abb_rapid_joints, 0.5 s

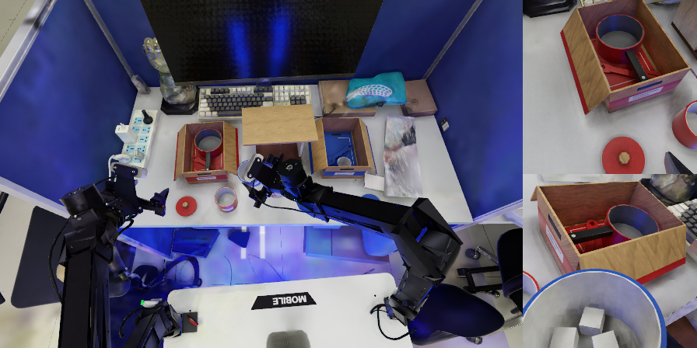R joints 42 108 62 22 -9 -22, 387 65 123, 56 70 -44, 83 -50 26, 70. L joints 21 64 50 -28 32 26, 331 333 199, 75 -28 -59, -34 -94 1, 88. Camera 36 48 833, 44 -2 -90, -7 -100 -2
T_ROB_R: MoveAbsJ [41.7,107.9,61.7,21.8,-8.9,-21.9], vmax, fine, tool0;
T_ROB_R: g_MoveTo 69.7;
T_ROB_L: MoveAbsJ [21.0,63.8,49.5,-27.8,31.8,26.4], vmax, fine, tool0;
T_ROB_L: g_MoveTo 88.3;

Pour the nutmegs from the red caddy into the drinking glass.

T_ROB_R: MoveAbsJ [42.2,108.7,62.9,21.2,-8.5,-22.9], vmax, fine, tool0;
T_ROB_R: g_MoveTo 55.6;
T_ROB_L: MoveAbsJ [21.0,63.9,49.9,-27.7,31.9,26.8], vmax, fine, tool0;
T_ROB_L: g_MoveTo 88.8;
